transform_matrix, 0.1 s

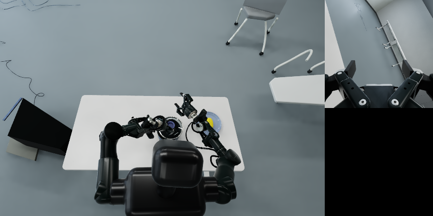R 595 -102 250, 84 52 -14, 37 -37 85, 88. L 446 -55 142, 32 -54 -78, 87 49 1, 62. Camera -104 10 1360, 49 -1 -87, -1 -100 0
right matrix: -0.389 0.369 0.844 0.595 0.773 -0.368 0.517 -0.102 0.501 0.854 -0.142 0.250; gripper: 0.088
left matrix: -0.379 0.869 0.318 0.446 0.682 0.495 -0.539 -0.055 -0.626 0.013 -0.780 0.142; gripper: 0.062

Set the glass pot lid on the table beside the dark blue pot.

right matrix: -0.260 0.400 0.879 0.585 0.766 -0.469 0.440 -0.128 0.588 0.788 -0.184 0.237
left matrix: -0.397 0.855 0.332 0.448 0.677 0.518 -0.523 -0.044 -0.619 0.017 -0.785 0.171; gripper: 0.021
